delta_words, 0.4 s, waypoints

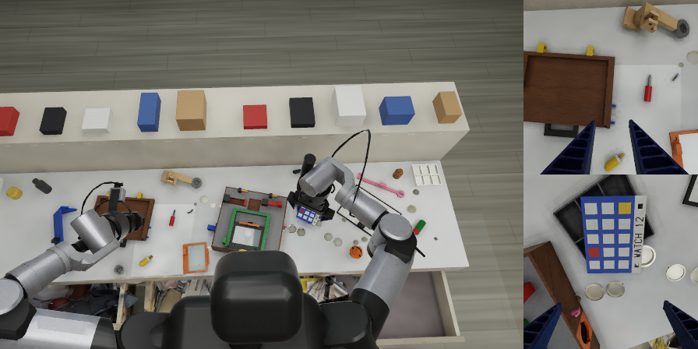R 174 1238 422, 0 100 0, 90 0 -44, 102. L -421 1147 377, -1 86 51, 100 0 3, 37. Camera 1341, 1 91 42, 100 -1 0

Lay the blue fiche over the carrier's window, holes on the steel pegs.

R right 5 down 74 away 3 tipright 1 open 1 L right 0 close 1
